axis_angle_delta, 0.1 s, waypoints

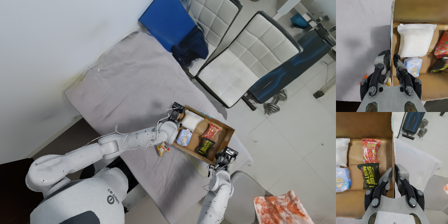R 658 -241 139, 62 28 -73, 40 -91 -1, 4. L 560 86 129, 41 8 -91, 40 -91 10, 5. Camera 498 86 1146, 5 7 -100, 78 -62 -1

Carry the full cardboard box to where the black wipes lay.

right position: -0.4 3.1 -0.3; rotation: -0.89 0.39 0.25 0.9; gripper: 0.0
left position: -0.2 3.9 0.2; rotation: 0.24 -0.64 0.73 0.7; gripper: 0.0
